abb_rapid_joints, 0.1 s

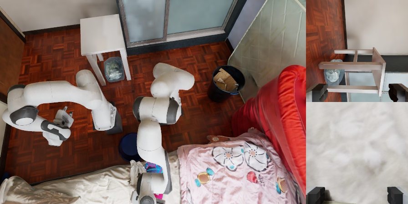R joints 144 51 14 -92 -18 141 56, -630 16 15, -1 1 -100, 39 92 1, 77. L joints 105 61 2 -122 -57 93 138, 85 546 -70, 95 -31 -5, 5 -2 100, 77. Camera -542 -30 1188, 42 -7 -90, -18 -98 0
T_ROB_R: MoveAbsJ [144.5,50.8,14.3,-92.5,-18.1,141.3,56.0], vmax, fine, tool0;
T_ROB_R: g_MoveTo 77.5;
T_ROB_L: MoveAbsJ [104.8,60.7,1.5,-122.2,-56.8,93.4,138.2], vmax, fine, tool0;
T_ROB_L: g_MoveTo 77.0;

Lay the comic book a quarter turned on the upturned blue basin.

T_ROB_R: MoveAbsJ [143.8,46.7,15.3,-101.5,-19.7,145.4,55.5], vmax, fine, tool0;
T_ROB_R: g_MoveTo 78.0;
T_ROB_L: g_MoveTo 77.9;
